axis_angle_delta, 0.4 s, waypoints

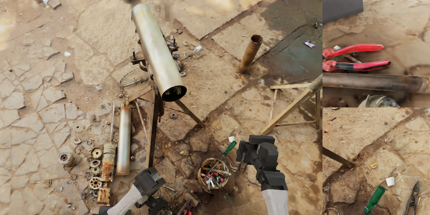R 334 -304 415, 74 3 -67, 2 -100 -2, 73. L 68 53 28, -47 -76 -45, -85 53 -1, 56. Camera 39 75 1387, 46 3 -89, 7 -100 1

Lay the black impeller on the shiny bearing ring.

right position: 0.0 0.0 0.0; rotation: -0.14 0.95 0.28 0.1
left position: 0.0 0.3 -0.9; rotation: 0.95 0.12 0.29 1.5; gripper: 4.5
